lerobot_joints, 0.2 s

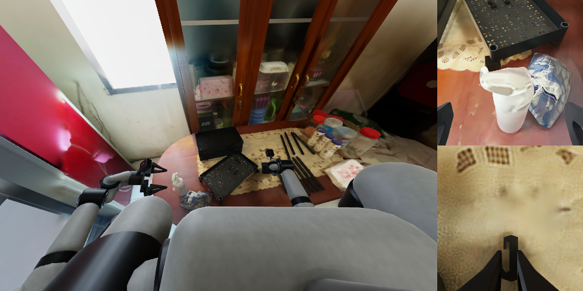R joints 11 14 1 -102 9 56 -2, 517 -239 14, 53 2 -85, 2 -100 -1, 12. L joints 43 55 42 -114 29 -7 -85, 351 317 173, 26 -83 -50, -95 -30 0, 89. Torso joints 679. Base. Camera 65 60 691, 70 1 -72, 1 -100 0
{"right_j1.pos": 10.9, "right_j2.pos": 13.8, "right_j3.pos": 0.6, "right_j4.pos": -102.2, "right_j5.pos": 8.9, "right_j6.pos": 55.7, "right_j7.pos": -2.0, "right_grip.pos": 13, "left_j1.pos": 42.7, "left_j2.pos": 54.5, "left_j3.pos": 42.2, "left_j4.pos": -113.8, "left_j5.pos": 29.2, "left_j6.pos": -7.1, "left_j7.pos": -85.1, "left_grip.pos": 99, "t1.pos": 678.5, "forward.pos": 0.0, "left.pos": 0.0, "turn_left.pos": 0.0}

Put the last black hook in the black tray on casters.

{"right_j1.pos": 10.8, "right_j2.pos": 13.8, "right_j3.pos": 0.3, "right_j4.pos": -102.1, "right_j5.pos": 8.9, "right_j6.pos": 55.7, "right_j7.pos": -2.0, "right_grip.pos": 0, "left_j1.pos": 42.7, "left_j2.pos": 54.5, "left_j3.pos": 42.2, "left_j4.pos": -113.8, "left_j5.pos": 29.2, "left_j6.pos": -7.1, "left_j7.pos": -85.1, "left_grip.pos": 99, "t1.pos": 678.5, "forward.pos": 0.0, "left.pos": 0.0, "turn_left.pos": 0.0}
